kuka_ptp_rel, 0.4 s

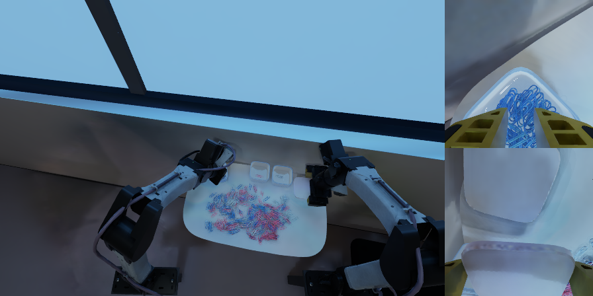R joints 7 95 63 -53 -8 101, 301 -245 77, 8 16 -98, -100 6 -7, 79. L joints -30 108 67 -19 4 8, 381 83 48, 39 -29 -87, -62 -78 -2, 19. Camera 27 55 898, 46 2 -89, 2 -100 -1

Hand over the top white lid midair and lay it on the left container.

R: PTP_REL {A1 9.23, A2 3.27, A3 5.61, A4 -2.92, A5 -0.24, A6 -5.78}
R: GRIP(75.8)
L: PTP_REL {A1 0.14, A2 -2.26, A3 1.01, A4 -3.21, A5 0.07, A6 0.15}
L: GRIP(17.0)
